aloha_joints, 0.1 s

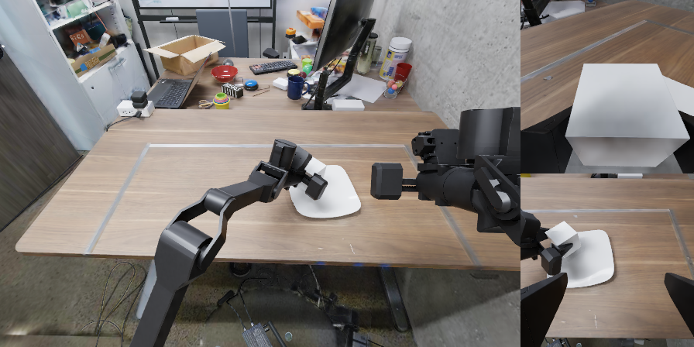R joints 0 69 73 -45 1 0, 347 -255 275, 76 -1 -65, -1 -100 1, 86. L joints -30 139 103 8 15 7, 551 -114 79, 62 -65 -45, -72 -69 0, 61. Camera 13 23 632, 69 2 -72, 2 -100 -1
[-0.519, 2.425, 1.797, 0.146, 0.259, 0.125, 0.71, -0.006, 1.203, 1.269, -0.777, 0.009, -0.005, 1.00]

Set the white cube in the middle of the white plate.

[-0.570, 2.456, 1.848, 0.121, 0.368, 0.184, 0.60, -0.006, 1.203, 1.269, -0.777, 0.009, -0.005, 1.00]
